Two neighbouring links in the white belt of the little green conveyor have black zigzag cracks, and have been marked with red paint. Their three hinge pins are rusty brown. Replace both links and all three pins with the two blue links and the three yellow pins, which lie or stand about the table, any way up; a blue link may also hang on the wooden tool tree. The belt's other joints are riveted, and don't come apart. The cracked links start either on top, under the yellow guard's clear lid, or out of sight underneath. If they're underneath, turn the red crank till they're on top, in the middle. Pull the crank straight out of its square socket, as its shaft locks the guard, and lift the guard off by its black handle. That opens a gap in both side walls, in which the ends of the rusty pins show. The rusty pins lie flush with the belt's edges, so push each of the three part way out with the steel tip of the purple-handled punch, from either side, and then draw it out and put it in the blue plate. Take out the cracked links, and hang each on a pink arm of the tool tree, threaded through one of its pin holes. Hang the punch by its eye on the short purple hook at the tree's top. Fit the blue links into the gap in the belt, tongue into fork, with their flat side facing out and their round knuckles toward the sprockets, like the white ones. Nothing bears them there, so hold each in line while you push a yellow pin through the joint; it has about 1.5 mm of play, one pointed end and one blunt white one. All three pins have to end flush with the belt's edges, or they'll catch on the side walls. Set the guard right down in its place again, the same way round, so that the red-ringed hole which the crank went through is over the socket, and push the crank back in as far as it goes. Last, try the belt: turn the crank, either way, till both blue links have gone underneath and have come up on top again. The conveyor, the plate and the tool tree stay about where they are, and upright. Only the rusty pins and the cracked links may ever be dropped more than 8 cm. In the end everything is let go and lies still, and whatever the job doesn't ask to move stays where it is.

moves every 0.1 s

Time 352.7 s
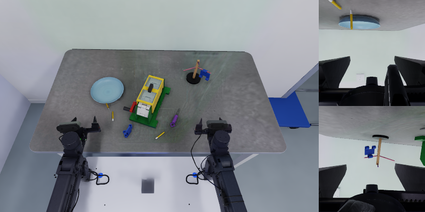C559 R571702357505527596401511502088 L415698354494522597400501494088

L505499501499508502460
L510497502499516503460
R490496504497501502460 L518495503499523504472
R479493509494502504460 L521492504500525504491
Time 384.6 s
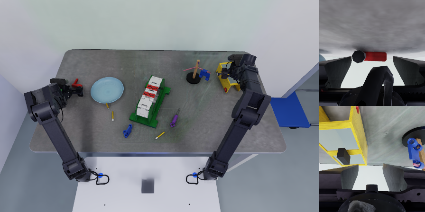C559 R603698429491572568401499489043 L375728424512549587401503512082

R479499483500506499500
R480500483500506499500
R480501483499506500500
R480502483499506500500
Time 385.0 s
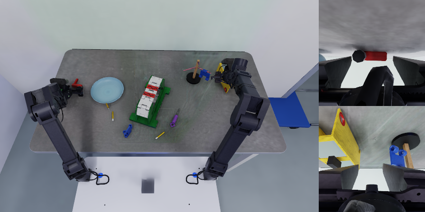C559 R594699421495574568400499495043 L375728424512548587401503512082

R480503483500506500500
R480503484500506499500
R480503484500506499500
R480503483500506499500
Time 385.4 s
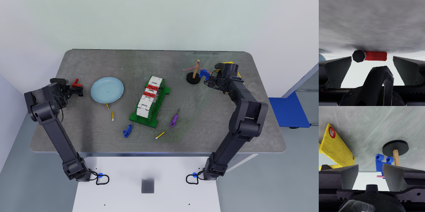C559 R585701414499575567400499500043 L375728424512548587401503512082

R481504483499506500500
R481504483499506500500
R481504482500506499500
R480504482500507499500
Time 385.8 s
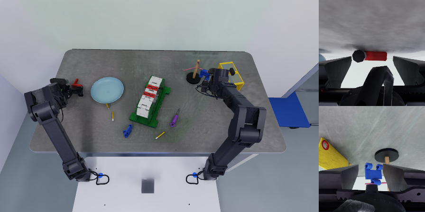C559 R576703406502576565400498505043 L375728424512548587401503512082

R481504483500507499500
R481504483500507500500
R481504483500507500500
R481504483500506499500
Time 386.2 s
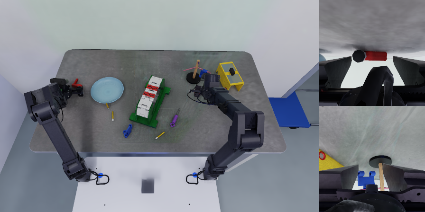C559 R567706399505577564401498511043 L375728425512548587401503512082

R481504482500506499500
R482504482499507499500
R481504482499507500500
R482505481499507499500
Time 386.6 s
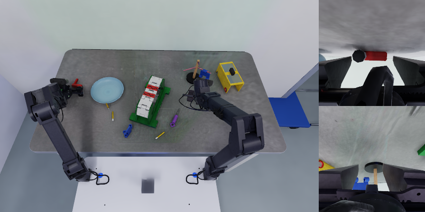C559 R558708392508578562401498516043 L375728425512548587401503512082

R482506480499507499500
R483506480499507499500
R483507481500507499500
R483508481500507499500
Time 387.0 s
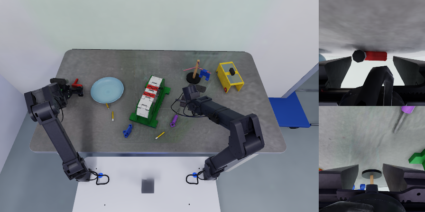C559 R549711384511579560402498522043 L375728424512548587401503512082

R483508481499507499500
R484509481499507499500
R485510481499507498500
R485511482500507498500
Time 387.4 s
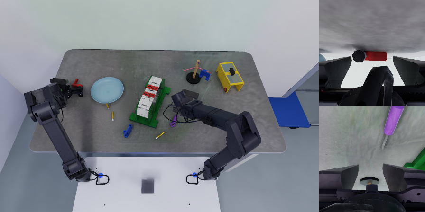C559 R541715377514581557404498527043 L375728424512548587401503512082

R485511482500507498500
R485511482500507498500
R493506489500505498500
R495504491501505498500
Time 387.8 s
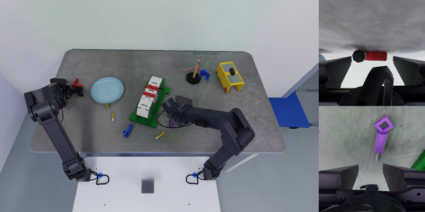C559 R534719371517582555405498532043 L375728424512548587401503512082

R494504491501505498500
R492506489501504498500
R498502495501504498500
R499501496501503498500
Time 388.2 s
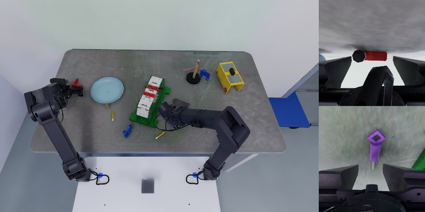C559 R530722368519582554406498535043 L375728424512548587401503512082

R499501496501503498500
R499502495501502497500
R500501496502502497500
R500501496502502497500
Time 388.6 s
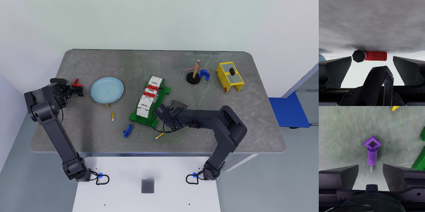C559 R528723366519582553407498537043 L375728424512548587401503512082

R500501496501502497500
R500501496501502497500
R502499498502502497500
R504498500502502497500
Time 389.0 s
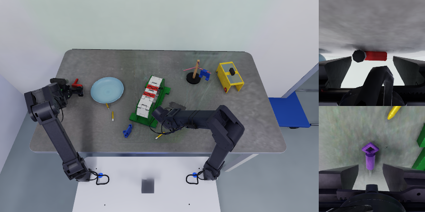C559 R527724364520583553407498538043 L375728424512548587401503512082

R505497501502501497500
R505497501501501497500
R505497501501501497500
R505498501501501497500
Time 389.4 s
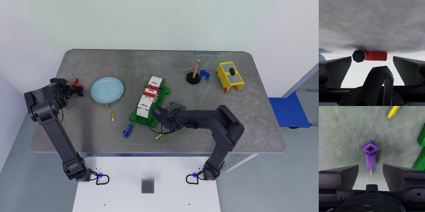C559 R527724364521582553408499538043 L375728424512548587401503512082

R504499501
R502499500
hold
hold
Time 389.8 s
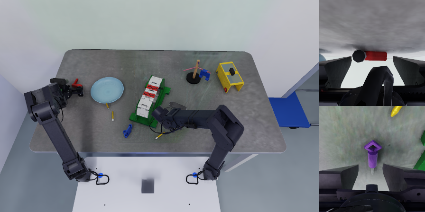C559 R528724364523582553408500539043 L375728424512548587401503512082

hold
hold
R502506505
R503512509
R504516512501499501500
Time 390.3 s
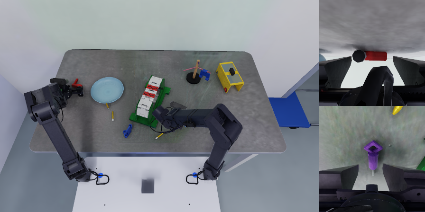C559 R529726366523581553408500540043 L375728424512548587401503512082

R503517512
R501513509
R500509505
R499507503
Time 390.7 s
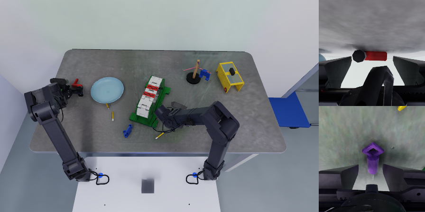C559 R530730370523581555408499539043 L375728425512548587401503512082

R500507502
R499505501
R499503500
R498502500499499501466
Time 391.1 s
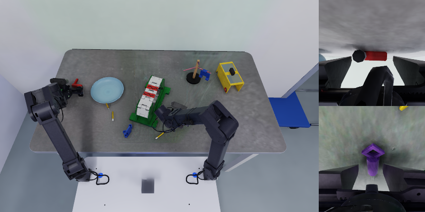C559 R530731370523581555408499539037 L375728425512548587401503512082

R499502500499499501466
R499502499499499501480
R498502499499499501492
R498502499499499500492
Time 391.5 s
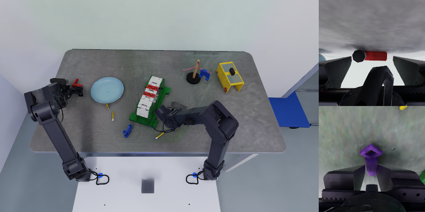C559 R530731370523580555408499539019 L375728425512548587401503512082

R499502499499499500492
R499502499
R499502499
R499494499
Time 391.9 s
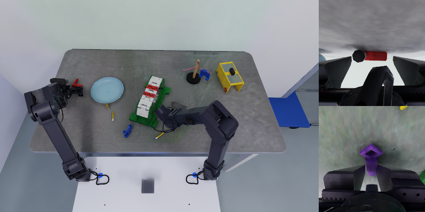C559 R530731370522581555408499539019 L375728425512548587401503512082

R499486499
R500479500
R502477501
R503485501
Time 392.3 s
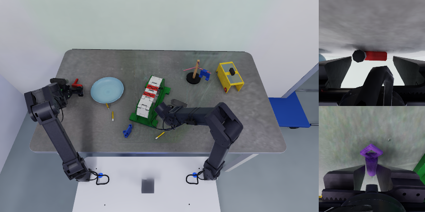C559 R529725370521582554407499538019 L375728425512548587401503512082

R503493500
R503496501
R502496501
R502496502
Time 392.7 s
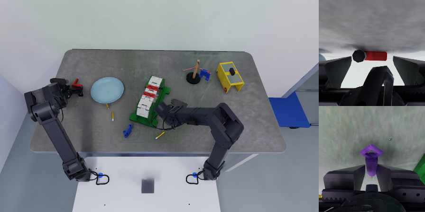C559 R530725370521582553407500537019 L375728425512548587401503512082

R502496502
R502496502
R502497502
R501498501
hold
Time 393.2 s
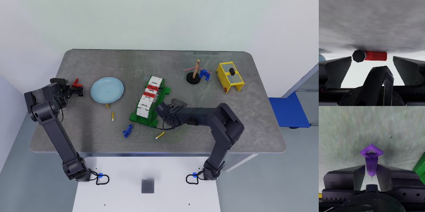C559 R530724370522581554407500538019 L375728425512548587401503512082

hold
hold
R499496503500492500490
R499492506500484500490
R497491507500478501490
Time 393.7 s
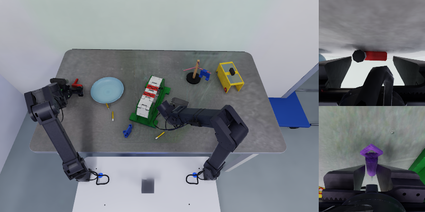C559 R531722371516580557404500528019 L375728425512548587401503512082

R496492507499476500490
R495492507499475500490
R494492507499475500490
R493491507500475500490
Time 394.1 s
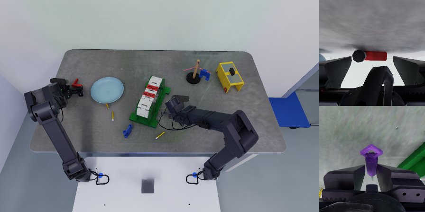C559 R530718374500581559400500500019 L375728425512548587401503512082

R493491507500475501490
R494491506500475501490
R494491506500475501490
R493490506500474501490
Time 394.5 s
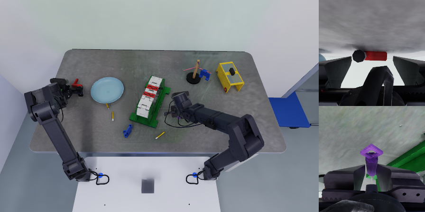C559 R530715376484581556404500472019 L375728425512548587401503512082

R492489506501474501490
R492488506501474501490
R493489505501474501490
R493489504500474501490
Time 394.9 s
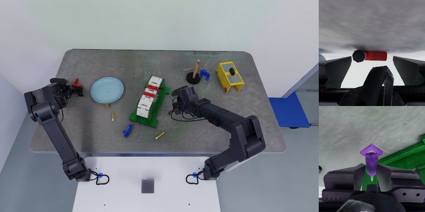C559 R530711379469581550416501446019 L375728425512548587401503512082

R493490504500474501490
R492489504500474502490
R492489503500474502490
R493489502501474502490
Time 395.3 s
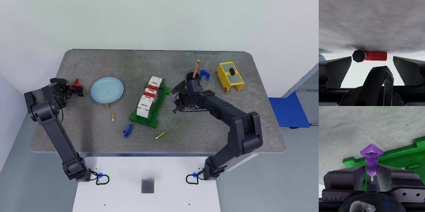C559 R529707382457582539434501425019 L375728425512548587401503512082

R493489502501474503490
R492489502500474503490
R492489502500474503490
R489492501500481503490
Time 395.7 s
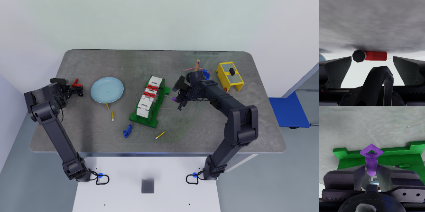C559 R528703384449582526457501410019 L375728425512548587401503512082

R487495499500489503490
R485497499500493504490
R486497501500494504490
R487496502499495504490
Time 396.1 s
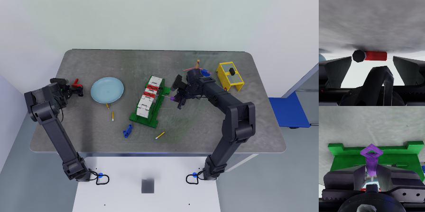C559 R525703385447582522463502407019 L375728425512548587401503512082

R486496501499495504490
R487496500500495504490
R490497499500496504490
R492497498500497504490
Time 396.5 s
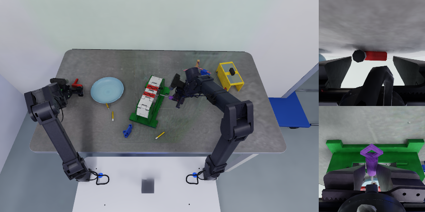C559 R523703386447582521466502406019 L375728425512548587401503512082

R493498498499498504490
R493498498499498504490
R494498498499498504490
R494497498500498504490
R495498499500498503490
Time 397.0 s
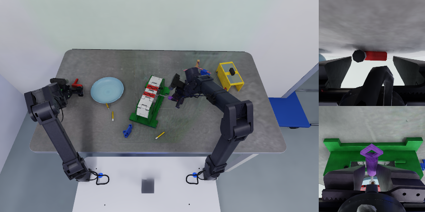C559 R522702385445581520467500406019 L375728425512548587401503512082

R497499500
hold
hold
hold
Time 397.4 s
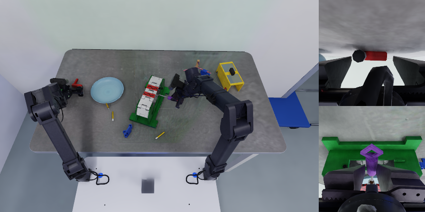C559 R522702385444580519468500405019 L375728425512548587401503512082

hold
R497500501
R495501502
R494501502
R495501502
